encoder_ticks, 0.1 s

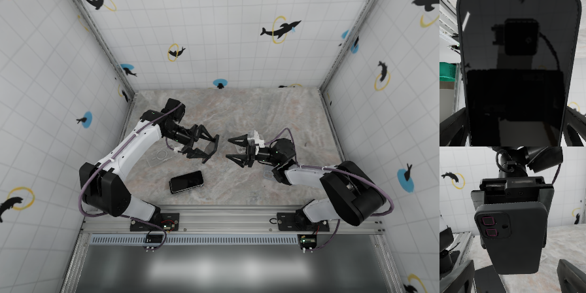R joints 33 83 24 68 -49 12, 227 -11 227, 15 98 10, 99 -14 -6, 67. L joints -22 87 74 -61 54 -111, 236 66 216, -14 -81 -57, 99 -15 -2, 74. Camera -120 2 852, 49 3 -87, 0 -100 -4
2427,2994,2318,2827,1490,2183,67,1797,3040,2893,1356,2660,786,74

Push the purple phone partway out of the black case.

2425,3011,2333,2870,1506,2172,67,1798,3031,2888,1350,2659,796,34
